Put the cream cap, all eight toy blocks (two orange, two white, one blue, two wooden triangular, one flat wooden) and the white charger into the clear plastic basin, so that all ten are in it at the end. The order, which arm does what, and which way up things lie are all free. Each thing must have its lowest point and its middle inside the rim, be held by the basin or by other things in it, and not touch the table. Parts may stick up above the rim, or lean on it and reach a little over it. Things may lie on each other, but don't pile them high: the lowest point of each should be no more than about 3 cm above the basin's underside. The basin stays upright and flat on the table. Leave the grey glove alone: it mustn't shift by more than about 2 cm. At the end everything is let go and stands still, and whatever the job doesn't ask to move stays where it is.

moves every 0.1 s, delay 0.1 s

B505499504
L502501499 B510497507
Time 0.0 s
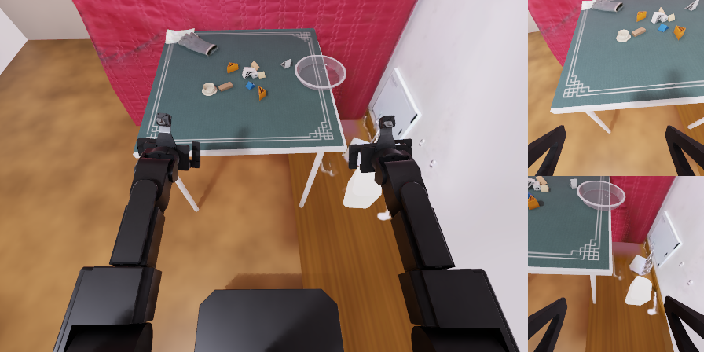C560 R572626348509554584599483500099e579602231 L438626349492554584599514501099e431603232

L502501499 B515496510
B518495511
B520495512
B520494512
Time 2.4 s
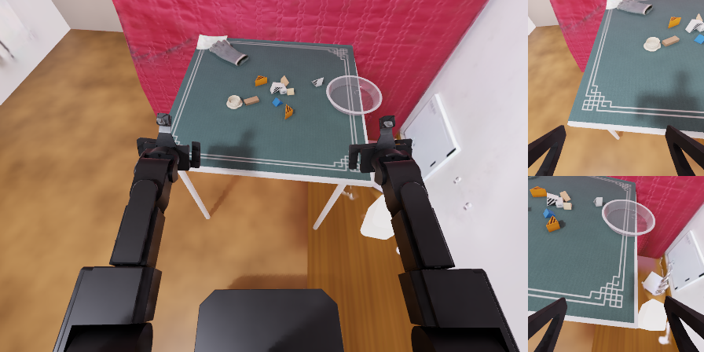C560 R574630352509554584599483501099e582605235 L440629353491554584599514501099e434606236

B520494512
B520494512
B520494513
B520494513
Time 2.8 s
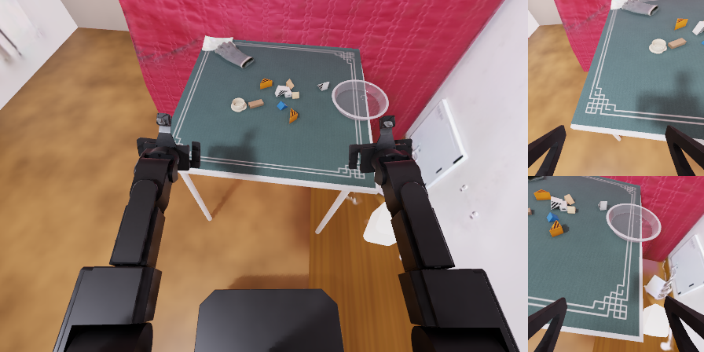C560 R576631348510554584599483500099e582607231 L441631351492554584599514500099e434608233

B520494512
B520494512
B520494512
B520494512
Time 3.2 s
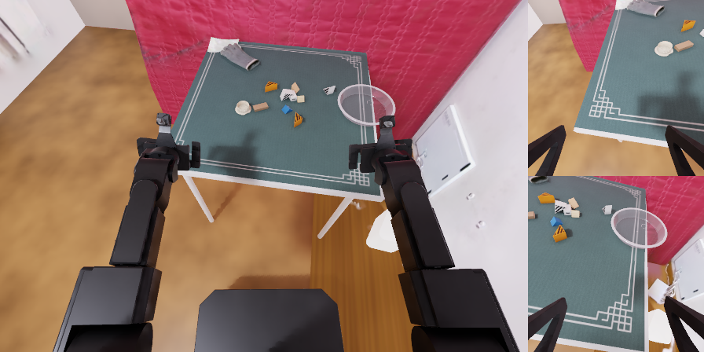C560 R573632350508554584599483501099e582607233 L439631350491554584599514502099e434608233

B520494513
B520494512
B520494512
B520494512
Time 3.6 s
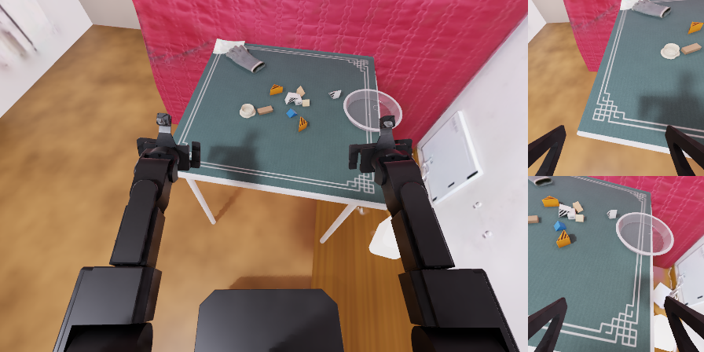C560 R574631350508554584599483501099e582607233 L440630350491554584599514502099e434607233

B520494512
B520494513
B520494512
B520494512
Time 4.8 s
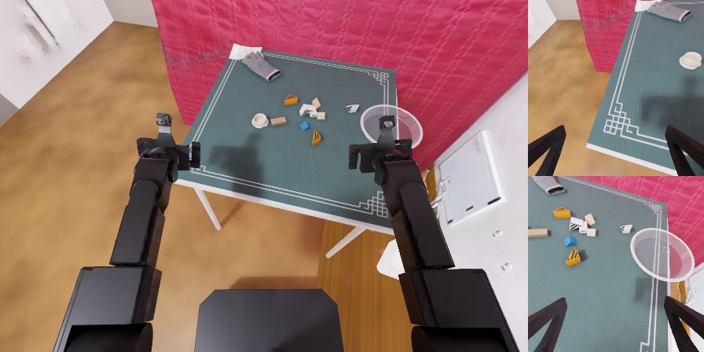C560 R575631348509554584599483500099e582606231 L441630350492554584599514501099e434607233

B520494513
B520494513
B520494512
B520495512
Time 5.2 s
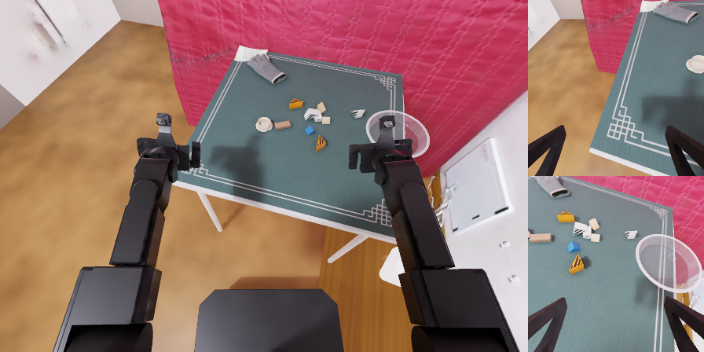C559 R575627355508554584599483501099e583602238 L441626356491554584599514502099e435603238

B520495512
B520495512
B520495512
B520495512
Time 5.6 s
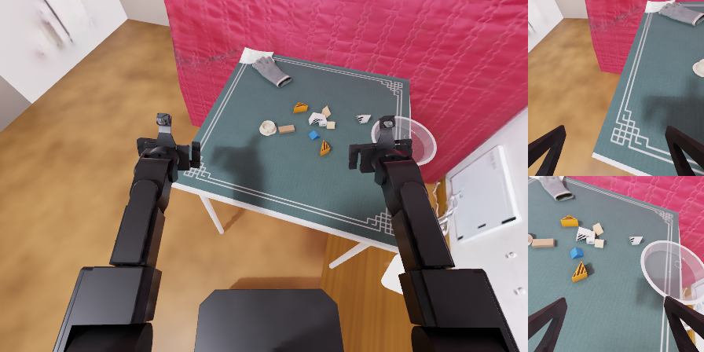C561 R575632348508554584599483501099e583608230 L441631348491554584599514502099e435608231

B520496512
B520496512
B521496512
B521496512
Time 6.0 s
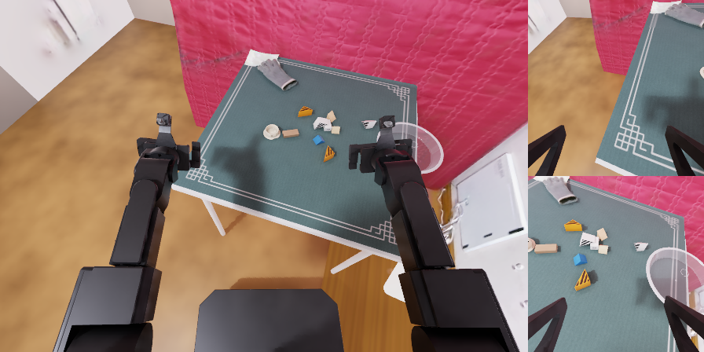C560 R576631350509554584599483500099e583607232 L442630351492554584599514501099e435607234

B521496512
B521496513
B520496512
B520495512
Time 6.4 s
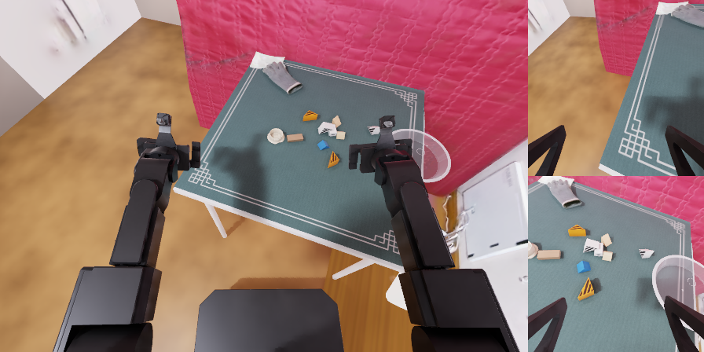C560 R574631351509554584599483500099e581607233 L440630352491554584599514501099e433607235

B520495512
B520495512
B521496513
B521496512
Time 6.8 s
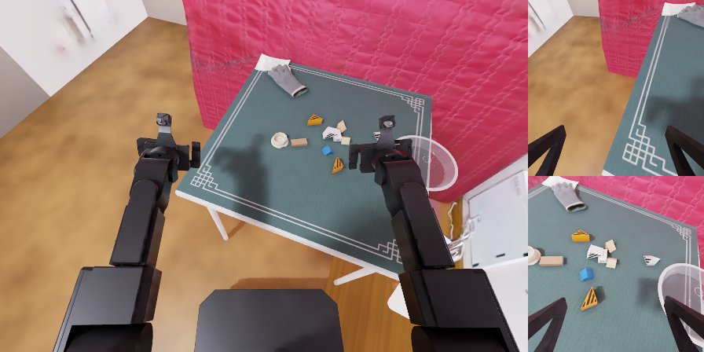C560 R574631353510554584599483499099e579607235 L439631356493554584599514500099e431608239

B521496512
B521496512
B520496512
B520496513
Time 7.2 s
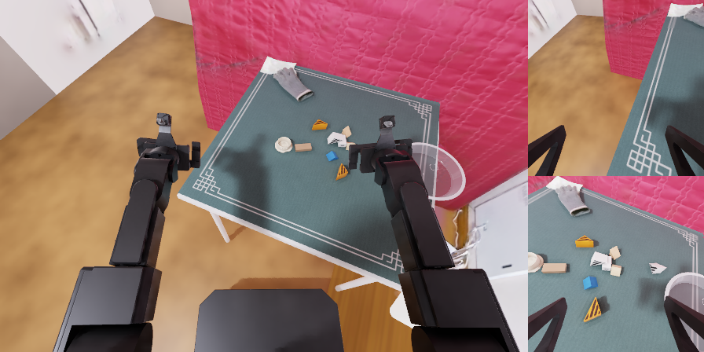C560 R575629351509554584599483500099e581604234 L440628353492554584599514501099e434605235

B520496513
B520495512
B521495512
B521495512
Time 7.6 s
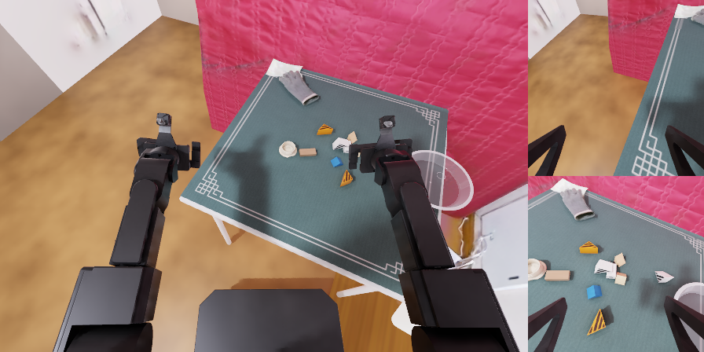C560 R576630350508554584599483501099e583606233 L441629351491554584599514501099e435606234

B521495512
B521496512
B520496512
B520496512
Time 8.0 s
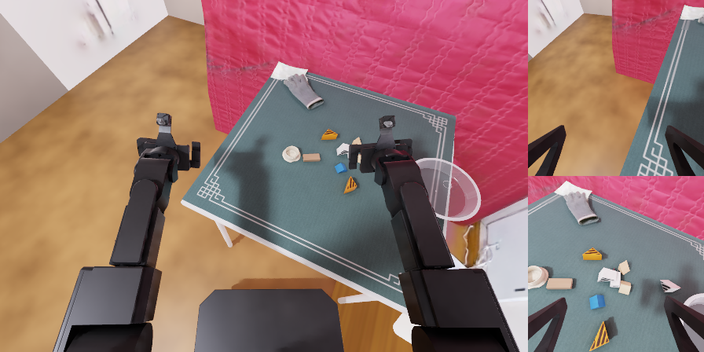C560 R572632347509554584599483501099e579607230 L438631348491554584599514501099e432608231

B520496512
B520495512
B521495512
B521495512
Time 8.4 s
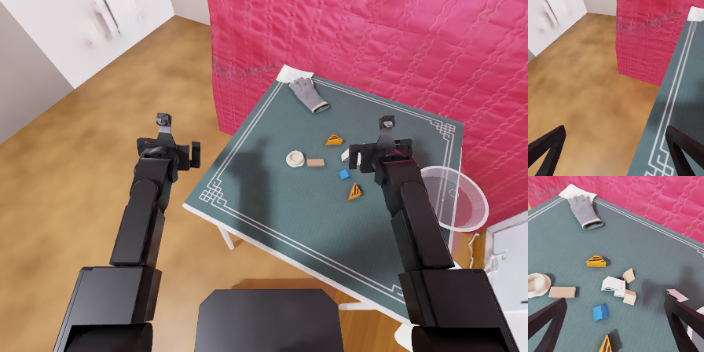C560 R573630352508554584599483501099e581605235 L439629353491554584599514502099e433606235

B521495512
B521496512
B520496513
B520496513
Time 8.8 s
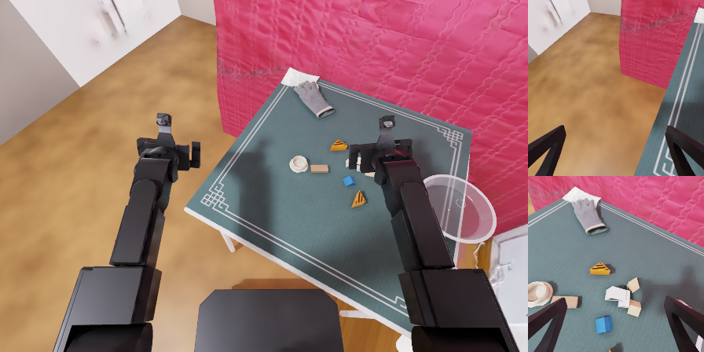C560 R575634346509554584599483500099e581610228 L440634347492554584599514501099e434611230

B520496512
B521495512
B521495512
B521495512
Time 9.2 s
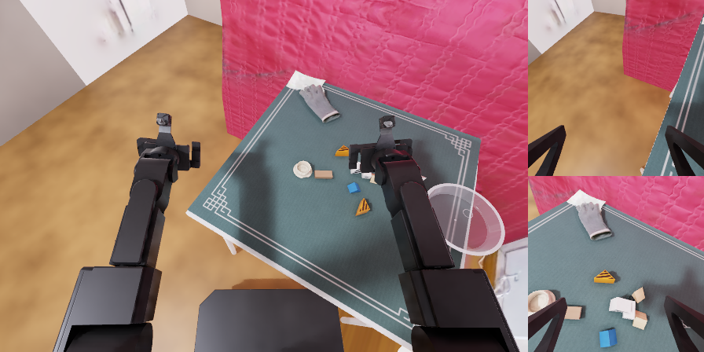C560 R574630349508554584599483501099e582606231 L440630349491554584599514502099e434607232

B521495512
B520495512
B520496512
B520496512
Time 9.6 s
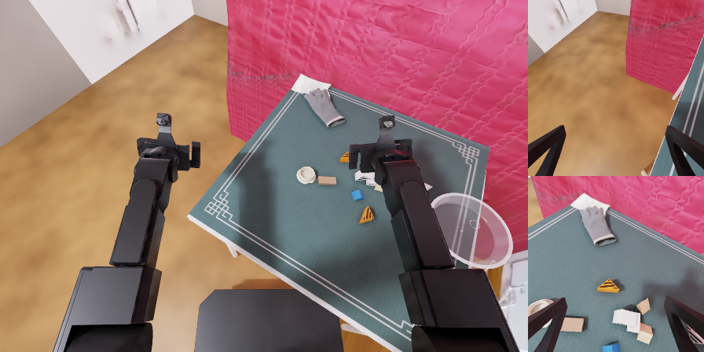C560 R573631351508554584599483501099e581606234 L439630352491554584599514502099e433607234

B520496512
B521495512
B521495513
B521495513
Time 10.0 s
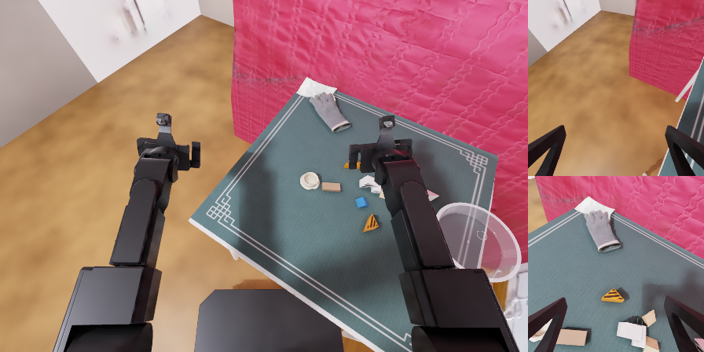C560 R574630350508554584599483501099e582606233 L440629350491554584599514502099e434606233

B521495512
B521495512
B521495512
B520495512
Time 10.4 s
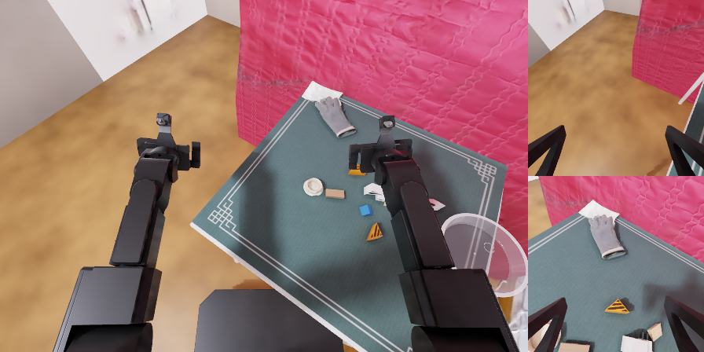C560 R575631353508554584599483501099e583606236 L441630354491554584599514502099e435607236

B520495512
B520496512
B520496512
B521496512
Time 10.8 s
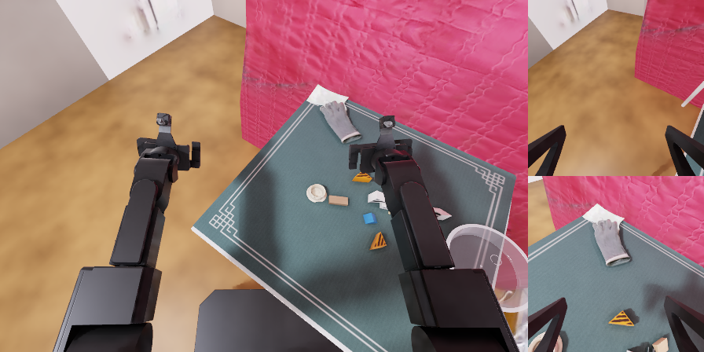C560 R576631348509554584599483500099e583607231 L441631350491554584599514501099e435608232

B521495512
B516496509
B511497505
B506499503
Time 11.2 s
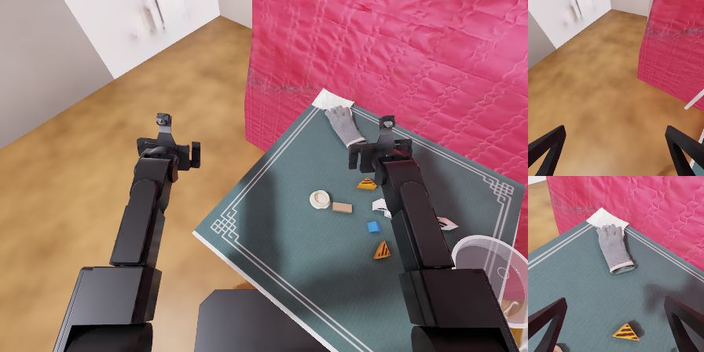C560 R575630352508554584599483502099e583606234 L440629351490554584599514502099e436606234

hold
hold
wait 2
R500506500e500507500 L500506500e500507500
R500513500e500514500 L500513500e500514500
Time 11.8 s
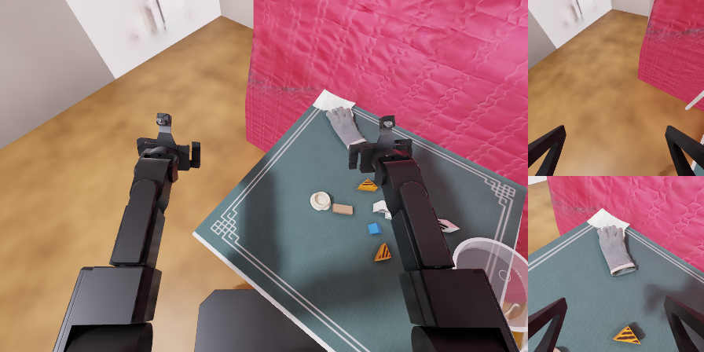C560 R575630351508553584599483502099e583606234 L441629351490553584599514502099e436607233

R500520499e500521500 L500521499e500521500
R499523501e500527500 L501525502e500527500
R500532500e500533500 L501533500e500533500
R500530500e500531500 L500532499e500532500
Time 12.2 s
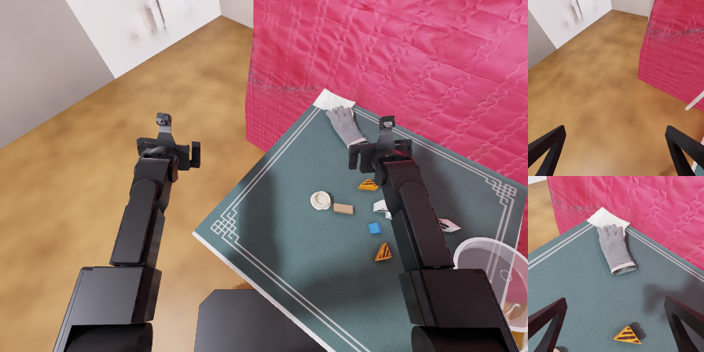C560 R575631351508554584599483502099e583606234 L441630351490553584599514502099e436607233

R499528500e500529500 L500530499e500529500
R499524500e500527500 L500525500e500527501
R499522500e500525500 L500523500e500525500
R499520500e500523500 L500521500e500523500
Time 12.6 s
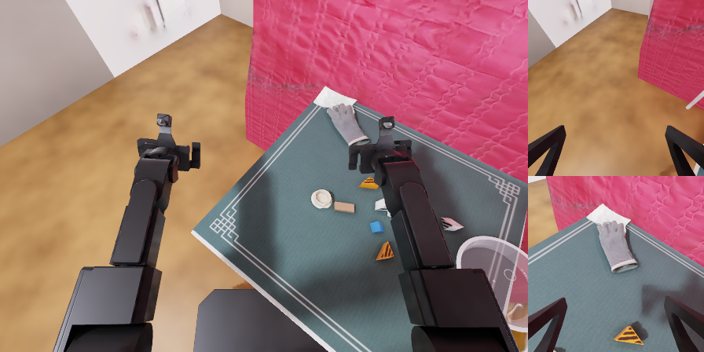C560 R573633349509554584599483500099e580608232 L439632351492554584599514501099e432608234

R499518501e500521500 L500519500e500521500
R500516501e500519500 L500517501e500519500
R500514500e500517500 L500515501e500517500
R500512500e500515500 L500513500e500515500
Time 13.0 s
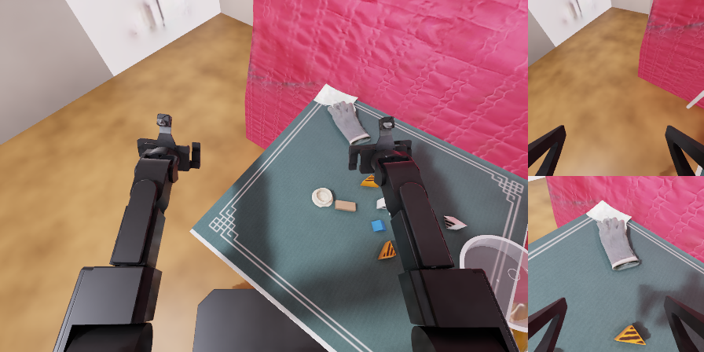C560 R576631349509554584599483500099e583605232 L441630350491554584599514501099e435606233

R499510500e500513500 L500512500e500513500
R499508501e500511500 L501509500e500511500
R499506501e500509500 L500507500e500509500
R499504500e500508500 L500506500e500508500
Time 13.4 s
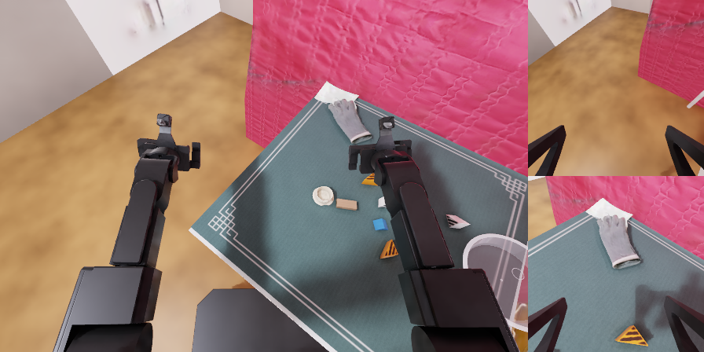C561 R575632347509554584599483500099e582607229 L441631348492554584599514501099e434607231

R499504500e500507500 L500505501e500507500
R499502500e500506500 L500504500e500506500
Re500505500 L500503499e500505500
Re500505500 L500503499e500505500
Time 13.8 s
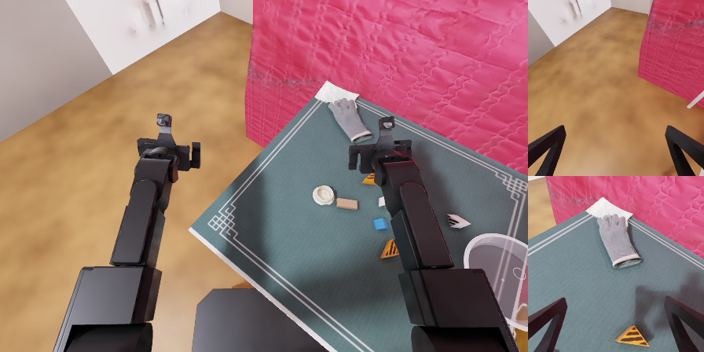C561 R575632347509554584599483500099e582606229 L441631348492554584599514501099e434607231

Re500505500 L500503500e500505500
Re500505500 L500503500e500505500
L501503500
L501502500
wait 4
R493504495497499500478
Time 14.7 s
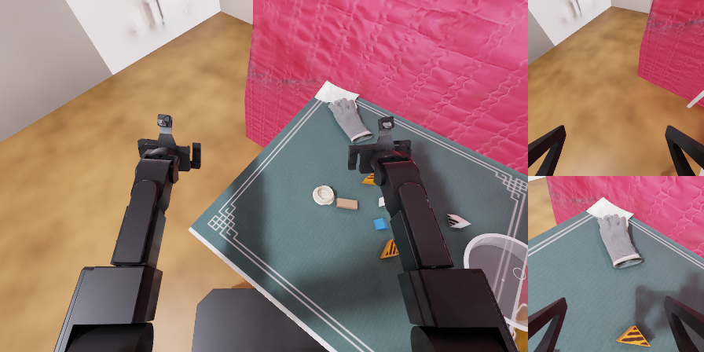C561 R575632347509554584599484500099e582606229 L441631348492554584599514501099e434607231

R487506490493498500478
R476509482485495499490
R467510477478493499500
R465509478475491499500
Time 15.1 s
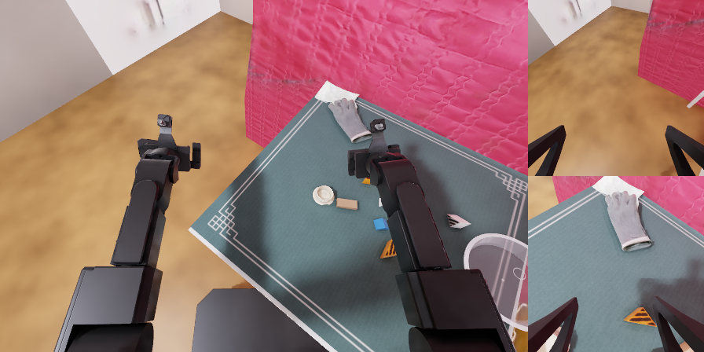C561 R570636341507569572598484506076e581607230 L441631348492554584599514501099e434607231

R467507482474491500500
R471504488475491500500
R472507490475491500500
R473520486472492499500
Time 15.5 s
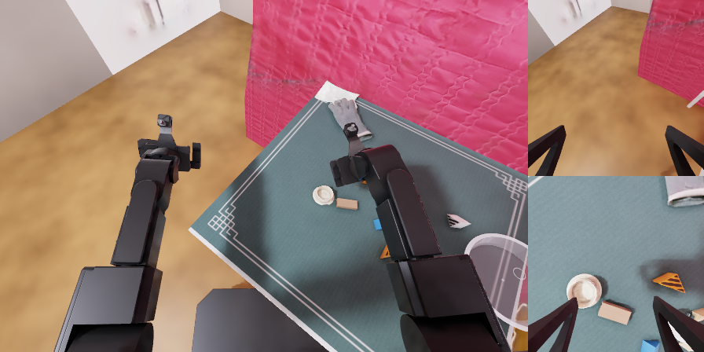C561 R558641331501593538596489524076e579606237 L441631348492554584599514501099e434607231

R473530483471492499500
R479536489478493500500
R489539494485496500500
R498533495491498499500
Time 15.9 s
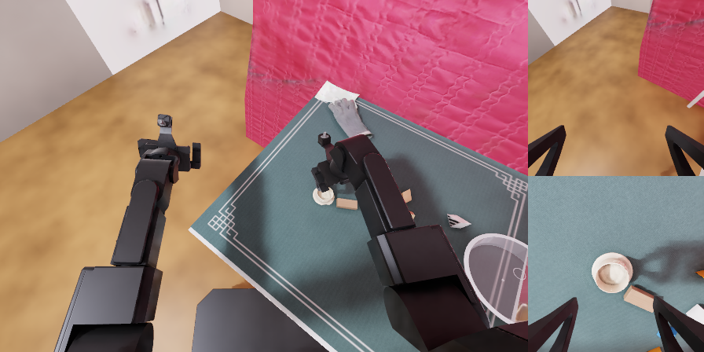C561 R549651325499600505593499536076e574605247 L441631348492554584599514501099e434607231

R500526497496499499500
R499513499
R499504500e505499504
R499500502e505499504
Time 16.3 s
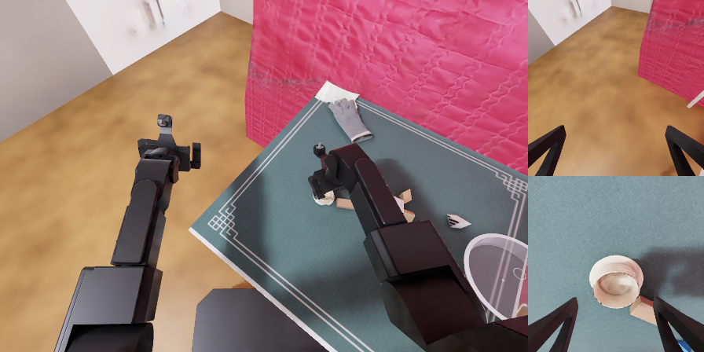C561 R548659324499600499593501536076e574604249 L441631348492554584599514501099e434607231

R502499503
R505500503
R505500503
R505500502
